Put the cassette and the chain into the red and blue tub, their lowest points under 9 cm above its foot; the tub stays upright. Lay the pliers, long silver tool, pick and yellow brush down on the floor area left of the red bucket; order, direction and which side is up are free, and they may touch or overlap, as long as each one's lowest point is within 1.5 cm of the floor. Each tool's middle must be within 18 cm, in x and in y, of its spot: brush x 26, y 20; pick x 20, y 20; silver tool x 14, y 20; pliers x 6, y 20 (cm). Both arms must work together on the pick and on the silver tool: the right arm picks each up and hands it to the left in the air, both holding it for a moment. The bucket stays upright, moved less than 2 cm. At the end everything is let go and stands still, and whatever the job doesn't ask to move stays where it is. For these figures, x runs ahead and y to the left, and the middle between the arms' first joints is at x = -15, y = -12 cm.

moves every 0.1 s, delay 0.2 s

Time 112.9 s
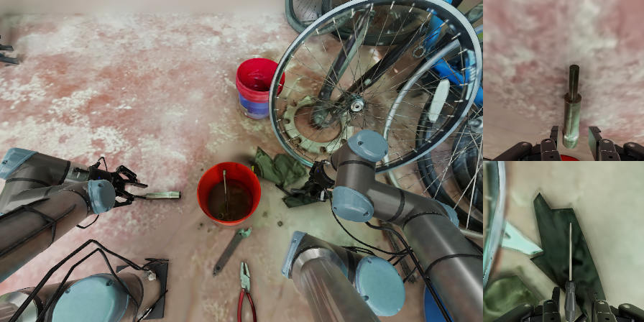C564 R564675308490599501487500401032 L423672304563578503494500600038

R498519500
R498517500
R498514500
R498511500
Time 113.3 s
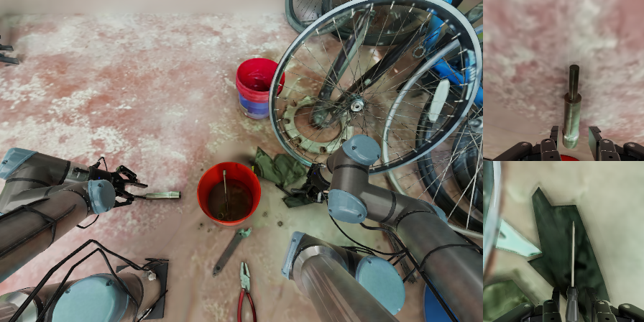C564 R563680309490600501488500401032 L423672304563578503494500600038

R498508500
R499505500
R499503500
hold
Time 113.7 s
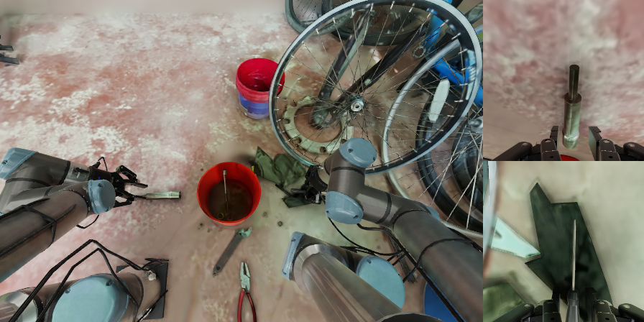C564 R563683309490600501488500401032 L423672304563578503494500600038

R499500500500500501469
R499500499500500501469
R500500500500500501469
R500500499
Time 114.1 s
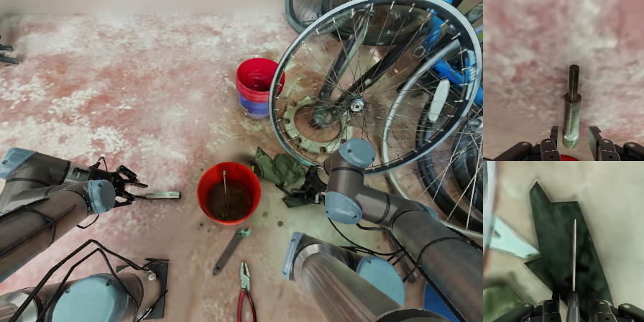C564 R563683309490600501488500401032 L423672304563578503494500600038

R500500500500501500483
R500499500500501500486
R500497500500500500486
R500494500500500500486
